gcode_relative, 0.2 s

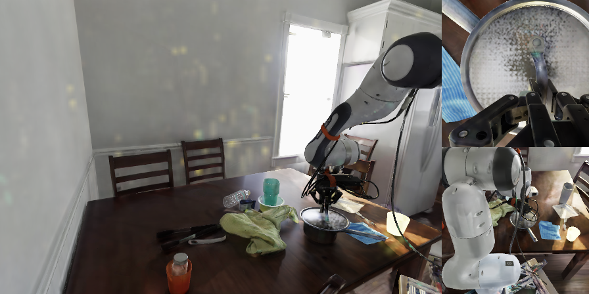R 373 364 133, 1 -6 -100, -56 83 -6, 13. Camera -560 196 592, 76 60 -23, 62 -78 2

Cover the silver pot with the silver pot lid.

G91 G1 X0.3 Y0.2 Z0.3 A0.1 B-0.1 C0.0 S0.0
